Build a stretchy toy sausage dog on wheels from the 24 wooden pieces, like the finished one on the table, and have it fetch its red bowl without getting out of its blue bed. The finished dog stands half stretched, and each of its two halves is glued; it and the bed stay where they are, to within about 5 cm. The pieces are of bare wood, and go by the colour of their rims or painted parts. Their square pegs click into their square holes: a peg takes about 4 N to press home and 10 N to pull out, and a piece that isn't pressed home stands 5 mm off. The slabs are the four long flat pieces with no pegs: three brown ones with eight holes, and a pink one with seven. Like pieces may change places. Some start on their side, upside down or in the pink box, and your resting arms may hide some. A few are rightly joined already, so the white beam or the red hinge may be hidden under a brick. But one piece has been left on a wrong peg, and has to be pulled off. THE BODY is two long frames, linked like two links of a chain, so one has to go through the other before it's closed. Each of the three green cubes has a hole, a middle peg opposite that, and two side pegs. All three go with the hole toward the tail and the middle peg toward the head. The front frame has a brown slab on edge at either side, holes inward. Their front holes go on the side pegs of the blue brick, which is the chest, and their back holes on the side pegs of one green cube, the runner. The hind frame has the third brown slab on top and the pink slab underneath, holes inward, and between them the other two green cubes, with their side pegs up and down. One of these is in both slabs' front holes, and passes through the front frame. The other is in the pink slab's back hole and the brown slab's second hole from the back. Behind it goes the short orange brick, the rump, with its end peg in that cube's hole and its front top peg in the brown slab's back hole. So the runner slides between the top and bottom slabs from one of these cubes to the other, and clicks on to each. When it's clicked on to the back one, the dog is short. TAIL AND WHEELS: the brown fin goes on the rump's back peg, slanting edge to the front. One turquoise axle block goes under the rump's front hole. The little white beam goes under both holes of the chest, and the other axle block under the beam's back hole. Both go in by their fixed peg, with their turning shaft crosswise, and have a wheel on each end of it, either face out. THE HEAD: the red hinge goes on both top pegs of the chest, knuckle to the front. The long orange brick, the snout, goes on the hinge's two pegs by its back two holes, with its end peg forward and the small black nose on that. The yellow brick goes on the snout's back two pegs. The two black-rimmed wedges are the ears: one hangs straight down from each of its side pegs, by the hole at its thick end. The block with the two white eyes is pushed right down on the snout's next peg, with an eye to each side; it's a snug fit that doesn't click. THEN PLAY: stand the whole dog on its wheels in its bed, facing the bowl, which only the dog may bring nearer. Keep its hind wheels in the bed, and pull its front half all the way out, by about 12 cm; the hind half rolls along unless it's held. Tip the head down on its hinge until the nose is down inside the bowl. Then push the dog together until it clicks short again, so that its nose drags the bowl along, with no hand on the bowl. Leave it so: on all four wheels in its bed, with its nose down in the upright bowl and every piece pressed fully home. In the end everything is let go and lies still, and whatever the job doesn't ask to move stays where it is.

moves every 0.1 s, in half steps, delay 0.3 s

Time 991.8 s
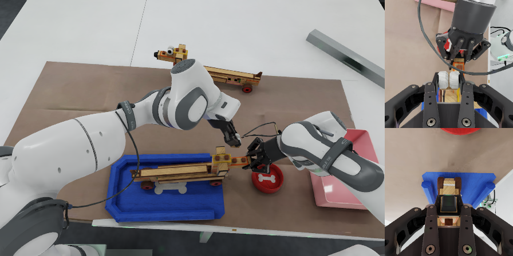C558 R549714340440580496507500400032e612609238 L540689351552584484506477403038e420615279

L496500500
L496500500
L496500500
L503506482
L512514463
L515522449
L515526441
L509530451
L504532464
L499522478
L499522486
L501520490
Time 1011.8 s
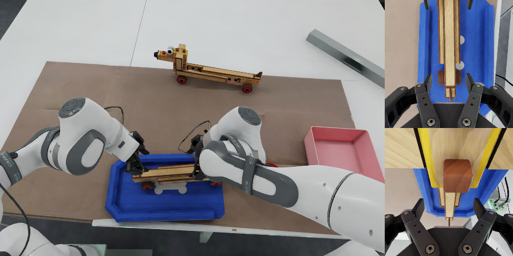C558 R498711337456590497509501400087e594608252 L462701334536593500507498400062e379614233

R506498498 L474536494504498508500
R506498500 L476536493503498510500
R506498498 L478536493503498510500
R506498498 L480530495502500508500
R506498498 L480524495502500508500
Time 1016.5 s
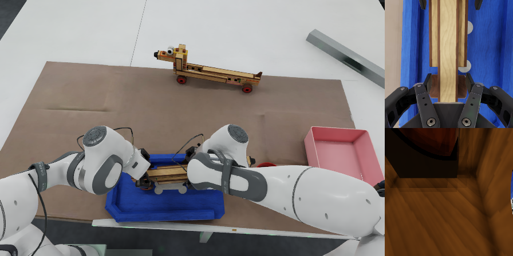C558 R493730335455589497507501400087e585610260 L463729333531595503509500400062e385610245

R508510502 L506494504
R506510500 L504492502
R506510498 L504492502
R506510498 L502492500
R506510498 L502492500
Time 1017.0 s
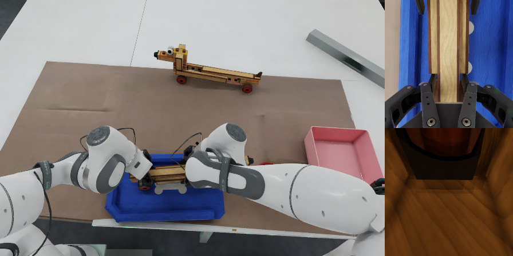C558 R491730336455589497507501400079e584610262 L464731333531595502508500400049e388610248

R506510498 L502494500
R504510496498498498460 L502494498500500500460
R504508496498498498460 L500494498500500500460
R504508496498498498460 L500494498500500500460
R504508496498498498460 L502496496500500500467
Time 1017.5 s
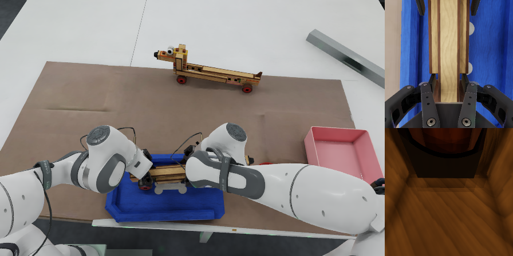C558 R491730336455589498507501400079e584610262 L464731334531595502508500400049e388610248

R504508496498498498460 L502496496500500500468
R504508496498498498460 L502496496500500500468
R504508496 L502496496500500500468
R504508496 L502496496
R504508496 L502496496
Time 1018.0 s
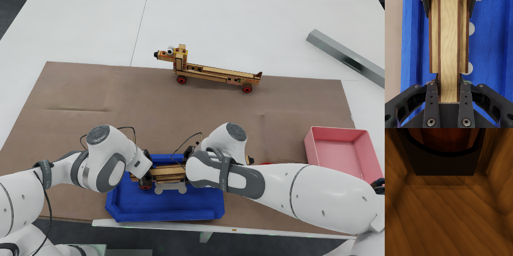C558 R492730336455589497507501400064e584610262 L464730334531595502508500400032e388610248

R504508496 L502496496
R506502500500500500490 L498504498
R506498504 L496510498
R510500507500502500490 L494514494498498500490
R515502511500504500490 L490516493
R519502513 L488518493496498502490
R523504515500504498490 L484520495
R525504517500506496490 L484522493496498504490
R527506520500508496490 L481524489494496504490
R529508520500506498490 L479526491494496504490
R533510520 L478526493494498502490
R535510522498508498490 L475528489494496504490
R536510526498510498490 L475530487494494504490
R537510524498508496490 L475530489494496504490
R537510524500506496490 L473530492494498506490
R538510526500508496490 L473530490494496506490
R538510526500510496490 L473530486494494506490
R538510526500510496490 L473530486494494506490
R538510526500510496490 L473530486494494506490
R538510526500510496490 L473530486494494506490
R538510526500510496490 L473530486494494504490
R538510526500510496490 L473530486494494504490
R538510526500510496490 L473530486494494504490
R538510526500510496490 L473530486494494504490
R538510526500510496490 L473530486494494504490
R538510528500508496490 L473530488494496504490
R538510528500508496490 L471530488494496504490
R538510528500510496490 L471530488494494504490
R540508526500510496490 L471530488494492504490
R540508528500510496490 L469528490494494504490
R540506530500508494490 L469528492494496506490
R540506528500510494490 L467528492494494506490
R540506528500510494490 L467528490494492506490
R540506528500510496490 L467528492494494504490
R540506530500508496490 L467528492494496504490
R540506530500508496490 L467528492494494504490
R540506528500510496490 L467528492494494504490
R540506528500510496490 L467528492494494504490
R540506528500510496490 L467528492494494504490
R540506528500510496490 L467528492494494504490
R540506528500510496490 L467528492494494504490
R540506528500510496490 L467528492494494504490
R540506528500510496490 L467528492494494504490
R540506528500510496490 L467528492494494504490
R540506528500510496490 L467528492494494504490
R542506530500508496490 L465530492494494504490
R542506532500508496490 L465530492494496504490
R544506532500510496490 L463530492494494504490
R546506529500512496490 L463530492494492504490
R546504531500510496490 L461530492494494506490
R546504533500508494490 L460530494494494506490
R548504533500510494490 L459530492494494506490
R548504533500512494490 L457532492492492506490
R548504533500510496490 L458532494494494506490
R548506535500510496490 L458532494494494504490
R548504535500510496490 L458532494494494506490
R548504533500510496490 L457532492494494506490
R548504533500510496490 L457532492494494506490
R548504533500510496490 L457532492494494506490
R548504533500510496490 L457532492494494506490
R548504533500510496490 L457532492494494506490
R548504533500510496490 L457532492494494506490
R548504533500510496490 L457532492494494506490
R548504533500510496490 L457532492494494506490
R548504533500510496490 L457532492494494506490
R548504535500510496490 L458532494494494504490
R550504537500508496490 L456532497494496504490
R550504535500512496490 L456530497494492504490
R552504533500514496490 L456530497494490504490
R552502537500512496490 L454530497494492506490
R552500539502508494490 L452530499494494506490
R554500537502512494490 L452528499494492506490
R554500535502514494490 L452528499494488506490
R554500537502512496490 L452530501494492506490
R554502539500510496490 L452530501494494504490
R554502539500510496490 L452530501494492504490
R554500537502512496490 L452528499494492506490
R554502537502512496490 L452530499494492506490
R554502537502512496490 L452530499494492506490
R554502537502512496490 L452530499494492506490
R554502537502512496490 L452530499494492506490
R554502537502512496490 L452530499494492506490
R554502537502512496490 L452530499494492506490
R554502537502512496490 L452530499494492506490
R554502537502512496490 L452530499494492506490
R554502539502510496490 L452530501494494504490
R554502541500508498490 L450530503494496504490
R556504539502512498490 L450530501494492504490
R558504535502516498490 L450530499494488504490
R558502539502512496490 L448530501494492506490
R559500543502508494490 L446528503494496508490
R560500539502512492490 L446528501494492508490
R562500534502516492490 L446528499494488508490
R562502538502512494490 L446530501494494506490
R561504543502508496490 L446530503496498504490
R562504538502512496490 L446530501496494504490
R562504534502516496490 L446530499494490504490
R562502536502514496490 L448530501494492504490
R562502538502512494490 L448530501494494506490
R562502538502512494490 L448530501494494506490
R562502538502512494490 L448530501494494506490
R562502538502512494490 L448530501494494506490
R562502538502512494490 L448530501494494506490
R562502538502512494490 L448530501494494506490
R562502538502512494490 L448530501494494506490
R562502538502512494490 L448530501494494506490
R560502537502512494490 L450530499496494506490
R556502533502510494490 L456530497496496506490
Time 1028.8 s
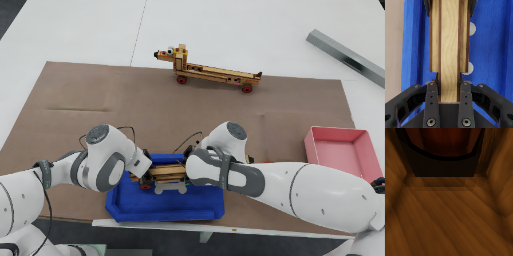C558 R492730337454589497507500400064e584610262 L464730334532595502510499401032e388610248

R554502533502510494490 L458530494496496506490
R554502531504510494490 L458530494496496506490
R537496516504506498490 L474512496500502504490
R522490499504500500490 L492496496502510502490
R526490498 L492496496502510502490
R530490500 L492496498502510502490
R538490500 L492496498502510502490
R546490501 L494498498502510502490
R554490501 L494498496502508502490
R562490502504502502490 L494498496502508502490
R570490502 L496498496502506504490
R574492502 L496496496502506504490
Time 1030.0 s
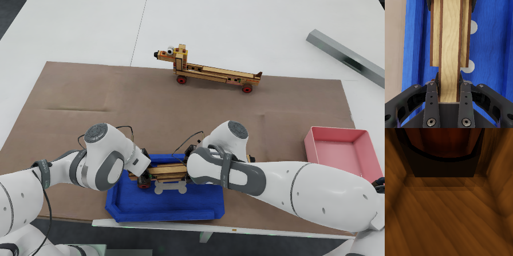C558 R493729337454589497506499400064e584610262 L463730335531595502511499401032e388610247

R572492500 L496496498502508504490
R570492500 L494498500502508504490
R566492500502498500490 L492498500502506504490
R568492500 L492498502502506504490
R568492502 L490500503502506504490
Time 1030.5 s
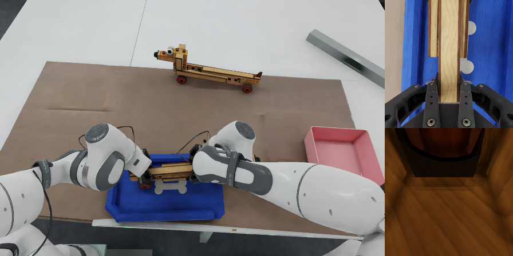C558 R497729338453588497506500400064e586609260 L464730335531595502510499401032e388610247

R564492500 L492500504502506504490
R558492499 L494498502
R554490499 L496498502
R550488497 L498498502
R550488497 L498498502
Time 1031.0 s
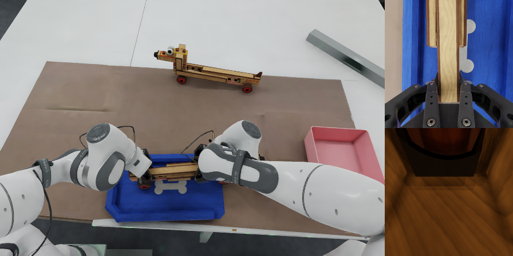C558 R502730338453588497507500400064e588609260 L463730334530595502508500400032e388610247

R548488497 L496498502
R548488497 L496498502
R548488497 L496498502
R548488497 L496498502
R546488497 L496498502
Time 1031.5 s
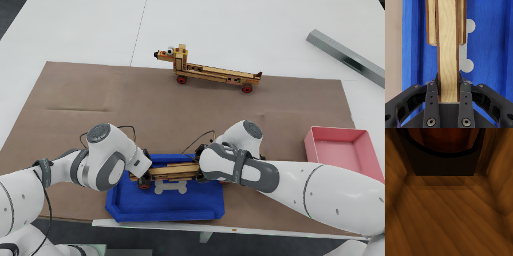C558 R502730338453588497507500400064e588609259 L463730334530596502507500400032e388610247

R546488497 L496498502
R546488497502502500490 L498498504500498500490
R544488497 L498500504
R550488499 L500500506
R556488499 L500500506
R564488498502504500490 L500500506
R570488500 L500500506
R576488498502506500490 L502500504500494500490
R580488497500506500490 L502500502500494500490
R586488499500506500490 L500500502500494500490
R592488499500506498490 L496502502
R596488500 L494502504
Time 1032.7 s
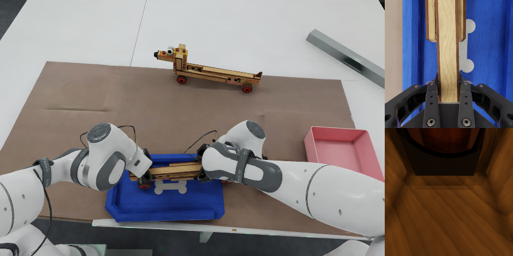C558 R504730339453588497507500400064e589609259 L464730334529596502507500400032e388610248

R596490500502504498490 L492504504500496502490
R590490499 L488506505
R588490499 L488506505
R582490497 L488506505
R576490496 L490506505
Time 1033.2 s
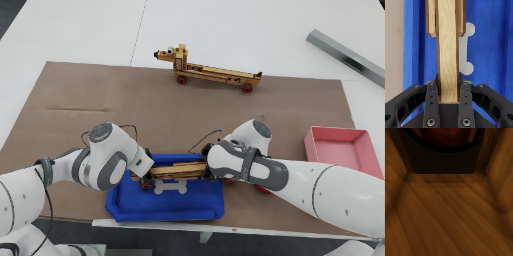C558 R509729339452588497507500400064e591608258 L465729335530595502507500400032e388610248

R576490496 L490506503
R578490495502506498490 L490508501
R576490496 L490508501
R576490496 L490508501
R572490496 L490508501
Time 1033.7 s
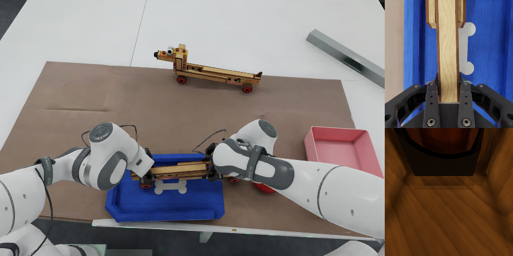C558 R512729340452588497507500400064e593608257 L465729335529596502507500400032e388610248

R570490494 L488508501
R568490494 L488508501
R566490494 L488508501
R566490494 L488508501
R566490494 L488508501
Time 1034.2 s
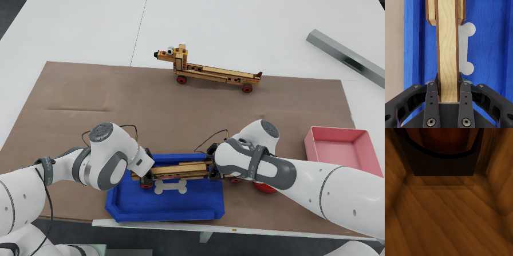C558 R514729340452587497507500400064e593608256 L465729335529596502507500400032e388610248

R566490494 L488508501
R564490494 L488508501
R564490494 L488508501
R564490494 L488508501
R564490494 L488508501
R564490494 L488508501
R562490494 L488508501
R562490500500502498490 L490512499500494500490
R560490507500498496490 L492516496500494498490
R560490507 L490514501
R561490509502496496490 L490514503500496500490
R556490507502496494490 L490514503
R556490507502498494490 L490512501498496502490
R552490505502500492490 L494510496500494502490
R548488503504502492490 L494508494500492502490
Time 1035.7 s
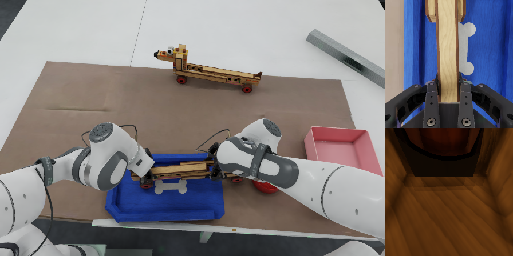C558 R515729340451587496507500400064e594608256 L465730335529596502508500400032e388610248

R548488503504504494490 L496506492500492502490
R548488503502506494490 L496506492500492502490
R548488503502504494490 L494506496500494500490
R548490503502502496490 L494508500
R548490503 L494508502500498500490
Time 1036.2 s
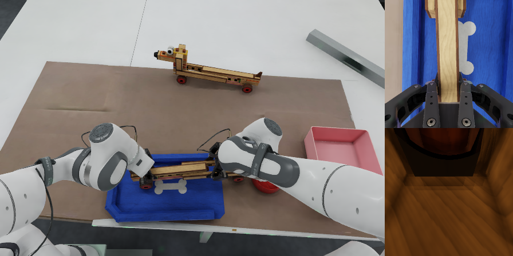C558 R516729340452588496508500400064e594608256 L465730335529596502509499400032e389610248

R548490503502498498490 L494510504500500498490
R548490503 L494510504
R548490503 L494510504502498498490
R548490503502502498490 L494510500500496498490
R548490503502504496490 L494508496500494498490
R548490503 L494508498
R550490503 L494508500500496500490
R550490503 L494508500
R548490503 L494508500
R548490503 L494508500
R548490503 L494508500
R548490503 L494508500
R548490503 L494508500
R548490503 L494508500
R548490503 L494508500
R552488505502502496490 L494508500
R554486507 L494508500
R556486507502500496490 L494508502
R558486507504498494490 L494506504500498500490
R560486507504498494490 L494506502
R565484508504500494490 L494506502
R564484506504502494490 L496504500500496502490
R560484505504504494490 L496502496
R562484504504504494490 L496504494500494502490
R564484504504504494490 L496504494500494502490
R566484504504504494490 L496504496500496500490
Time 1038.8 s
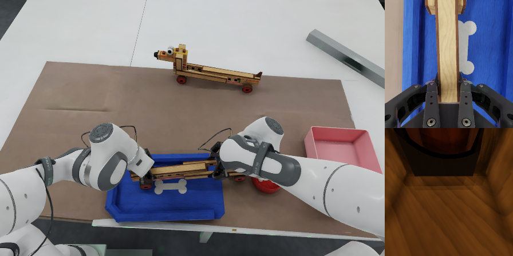C558 R518729341452588496508499400064e594608256 L464730335529596502509499400032e389610248

R568484504504502496490 L496504498
R570484506 L494506502502498500490
R572484506504498496490 L494506504502500498490
R572486506 L494508502
R568486504504500496490 L494508502
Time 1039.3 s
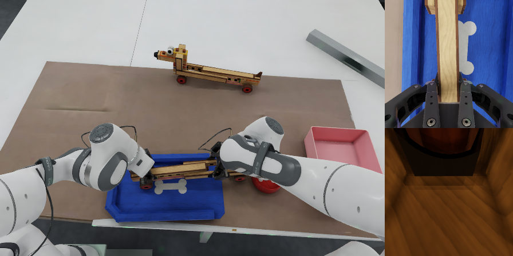C558 R518729341452588495508499400064e594608256 L465730335529596502509499400032e389610248

R562486500504504496490 L496506498500498498490
R556486497504506496490 L496506494
R556486497504504494490 L496504494
R556484497504504494490 L496504496
R556484497504504494490 L496504496
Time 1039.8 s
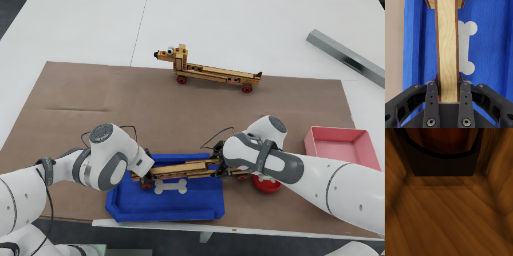C558 R520729342452587495509500400064e595608256 L464730335529596503510500400032e389610248

R556484497504504494490 L496504496
R556484497504504494490 L496504496
R556484497504504494490 L496504496
R556484497504504494490 L496504496
R556484497504504494490 L496504496
R556484497504504494490 L496504496
R556484497504504494490 L496504496
R554482497504504492490 L498504496
R552478497503504490490 L498504496
R552476493503506490490 L498504496500500500490
R551472489503508490490 L498504496
R547472481504510492490 L498504496500504500490
R549472477504512492490 L498504496500506500490
R549472473504514494490 L498504496500508500490
R548472471504514494490 L498504496500508500490
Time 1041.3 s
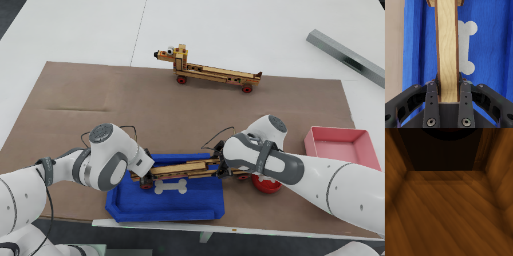C558 R521729342453588495509500400064e595608256 L464731335529596503510500400032e389610249

R551474473502514494490 L498504496500508500490
R549474475502514496490 L498504496500508500490
R545476479502510498490 L498504498498506500490
R543478481502508498490 L498502500498506500490
R541480484502510500490 L498502496
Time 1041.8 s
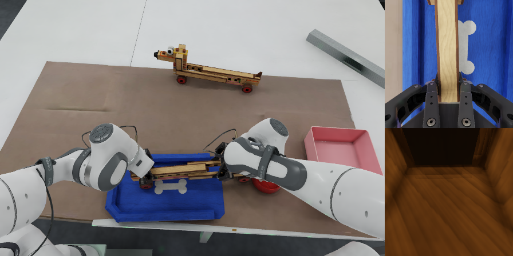C558 R522729340454589497506500400064e596608254 L464731335529596502507500400032e389610249

R541482484502512500490 L498504494498502500490
R541482484500510500490 L498504496
R541482484500510500490 L498504496
R541482484500510500490 L498504496
R541482484500510500490 L498504496
R541482484500510500490 L498504496
R541482484500510500490 L498504496
R541482484500510500490 L498504496
R541482484500510500490 L498504496
R541482484500510500490 L498504496
R541482484500510500490 L498504496
R531480480500510500490 L500502498
R523478479502510498490 L504502498
R518476473502512498490 L504502498498504500490
R516476469502512498490 L504502496498506500490
R514476465500514498490 L504502496498508500490
R510476463500514498490 L504502496498508500490
R510478467500512500490 L504502498498506500490
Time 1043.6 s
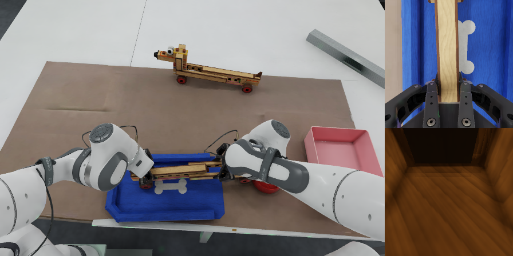C558 R523729339454589498505501400064e597607253 L464731335529596502506500400032e389610249

R508478471500510500490 L506502498
R509484477500508502490 L506502498
R507488482500506504490 L506502498
R507488484500506504490 L506502498
R507488482500506504490 L506502498
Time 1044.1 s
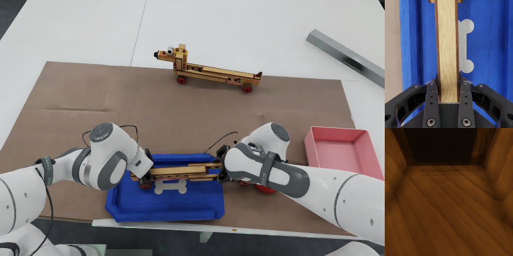C558 R523730338455589499503501400064e597607251 L464731334529596501503500400032e389610249

R507488482 L508502498
R509488483 L508502498
R509488483 L508502498
R509488483 L508502498
R509488481 L508502498
R509488483 L508502498
R509488487 L508502498
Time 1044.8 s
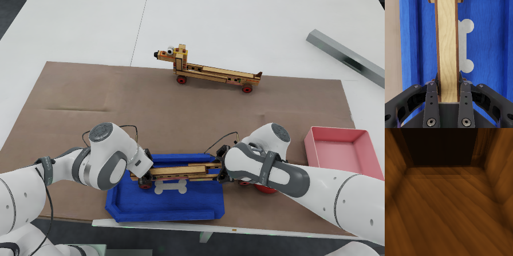C558 R523729338454589499503501400064e597607251 L464731334529596501503500400032e389610249

R508490492 L506502500
R504490498 L504502502
R502490504 L500502506
R498490506 L498502506
R498490506 L498502506
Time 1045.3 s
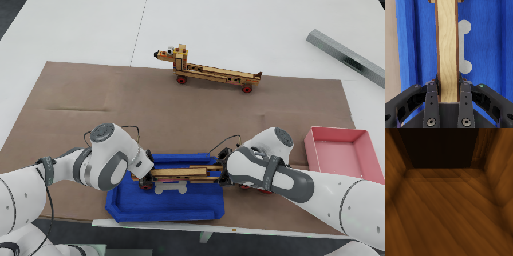C558 R524729335453588500500500400064e599607249 L465731333529596500501500400032e389610249

R498490506 L496502506
R498490506 L496502506
R498492506 L498502506
R498492506 L498502506
R498494506 L498502504
R498496504 L498502504
R498498504 L498502504
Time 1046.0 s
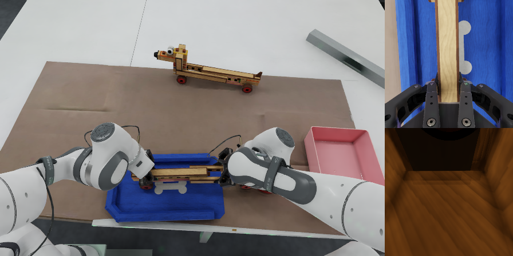C558 R524729335453588501499501400064e600607248 L465730334529596500501500400032e389610249

L498502502
L498502502
L498502502
L498504502
L498504502
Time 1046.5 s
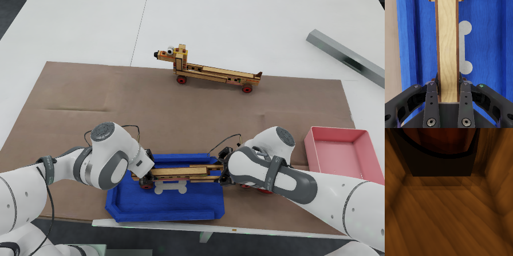C558 R524728336453588501500501400064e600607248 L465730334529596500501500400032e389610249

R500508496 L498504502
R500514492498500500490 L498504502
R500514492498500500520 L498504502
R500514492498500500520 L498504502
R500514492498500500520 L498504502
R500516492498500500515
R501520490
